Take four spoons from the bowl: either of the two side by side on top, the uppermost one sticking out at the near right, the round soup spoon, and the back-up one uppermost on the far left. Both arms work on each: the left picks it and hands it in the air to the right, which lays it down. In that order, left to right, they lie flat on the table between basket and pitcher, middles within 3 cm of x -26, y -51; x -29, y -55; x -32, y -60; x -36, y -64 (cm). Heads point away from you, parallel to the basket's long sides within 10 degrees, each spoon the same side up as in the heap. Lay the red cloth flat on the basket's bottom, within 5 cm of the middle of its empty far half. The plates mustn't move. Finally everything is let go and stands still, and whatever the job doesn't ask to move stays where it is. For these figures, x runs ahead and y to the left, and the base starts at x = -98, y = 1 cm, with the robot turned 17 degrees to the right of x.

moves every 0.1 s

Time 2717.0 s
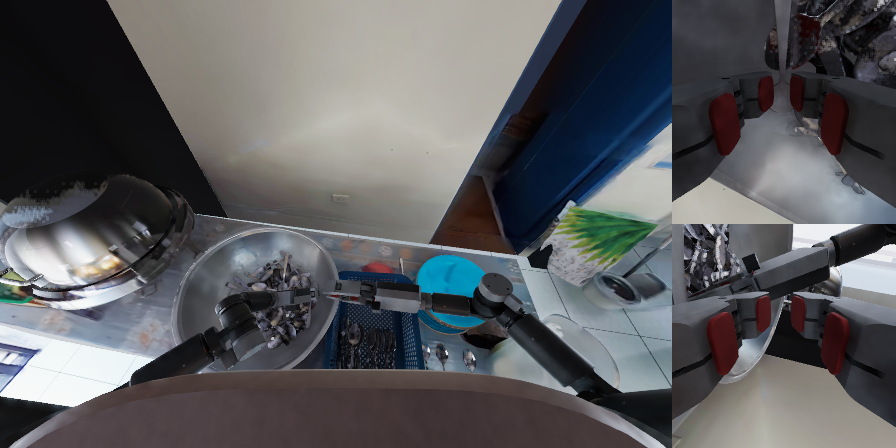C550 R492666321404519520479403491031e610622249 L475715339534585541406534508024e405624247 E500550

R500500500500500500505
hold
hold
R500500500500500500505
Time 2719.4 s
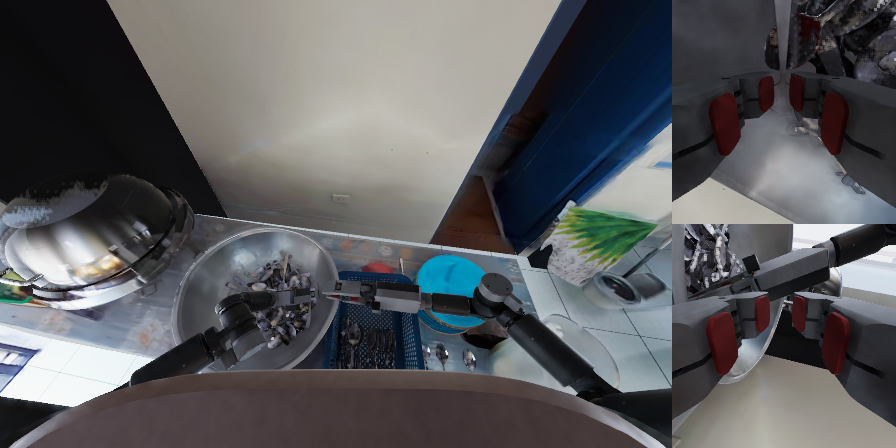C550 R492666321404519520479403491031e610622249 L475715339534585541406534508024e405624247 E500550

hold
R500500500500500500505
hold
hold
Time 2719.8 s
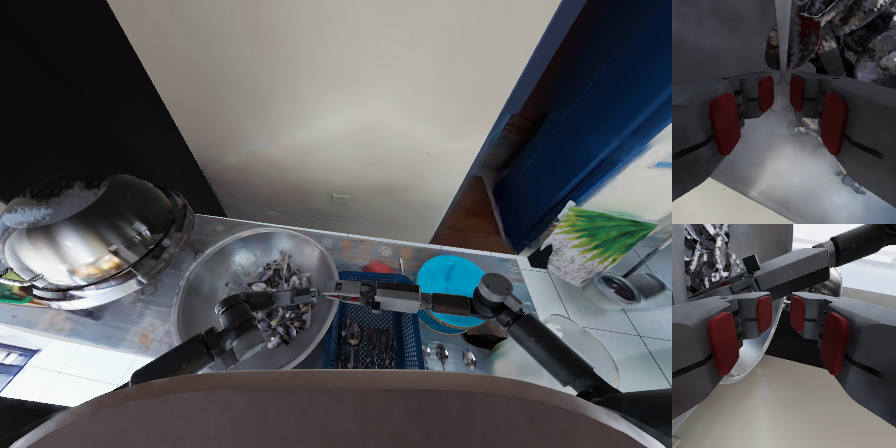C550 R492666321404519520479403491028e610622249 L475715339534585541406534508024e405624247 E500550

hold
hold
hold
hold
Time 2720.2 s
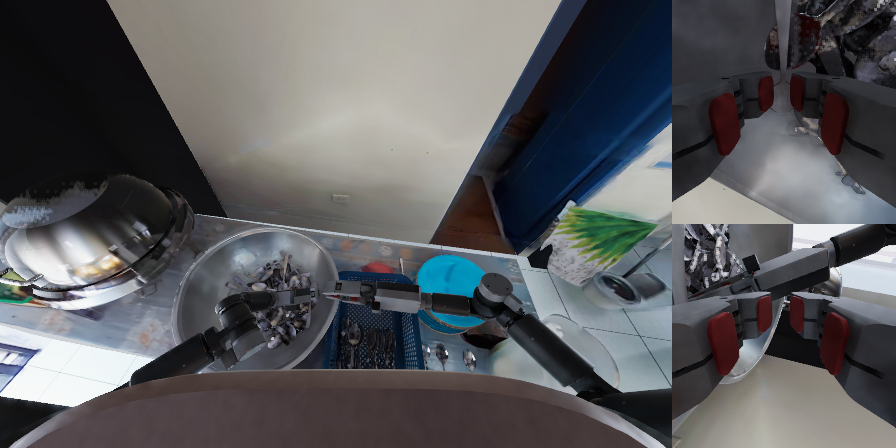C550 R492666321404519520479403491029e610622249 L475715339534585541406534508024e405624247 E500550

R500500500500500500506
hold
hold
R500500500500500500506
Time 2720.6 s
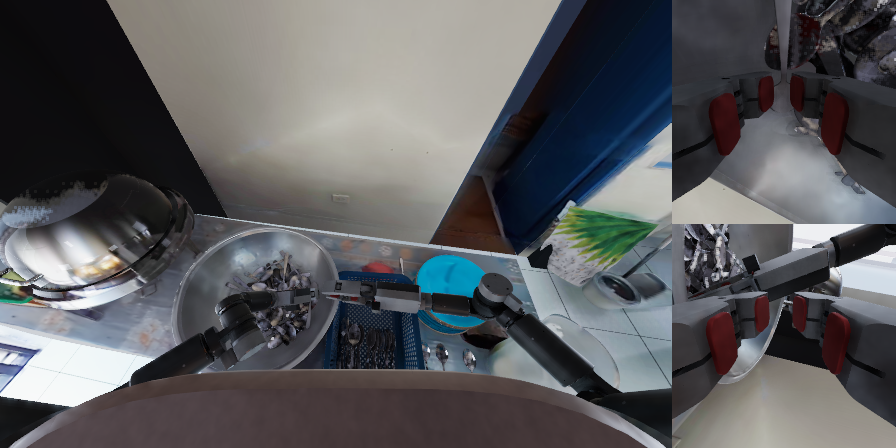C550 R492666321404519520479403491032e610622249 L475715339534585541406534508023e405624247 E500550

hold
hold
R500500500500500500505
hold
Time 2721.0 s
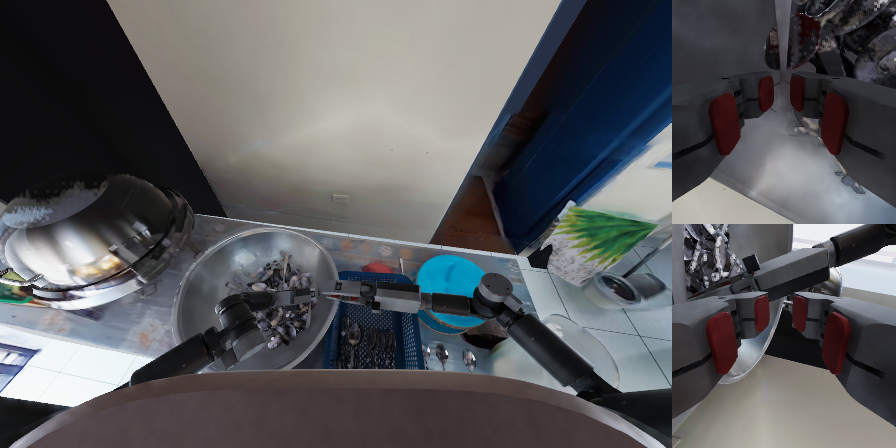C550 R492666321404519520479403491032e610622249 L475715339534585541406534508025e405624247 E500550

hold
hold
R500500500500500500505
hold
